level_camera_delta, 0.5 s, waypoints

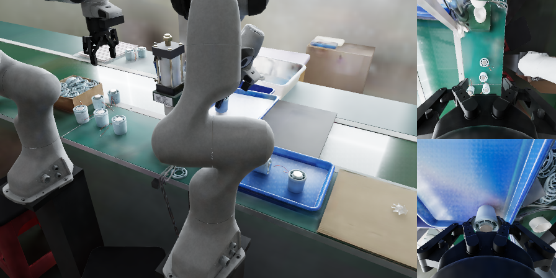R 49 640 1197, -33 93 18, -48 0 -88, 52. L -378 449 1162, -1 100 -3, -49 -4 -87, 85. Camera 744, 0 57 82, 100 1 0

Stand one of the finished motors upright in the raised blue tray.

R500498500501501500526 L500500500
